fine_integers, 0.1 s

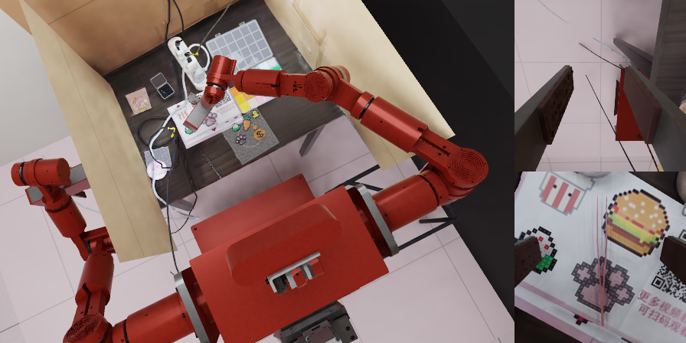R 507 23 29, 28 17 -95, 52 -85 0, 94. L 398 414 100, 0 -1 -100, 0 -100 1, 40. Camera 72 25 1142, 16 -7 -99, -43 -90 0
50725,2273,2928,-29011,-8122,-4816,9394,39774,41356,10040,31330,0,-39,3957

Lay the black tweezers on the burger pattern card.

51637,848,3501,-29325,-8761,-4899,9400,39787,41335,10054,31335,12,-39,3855
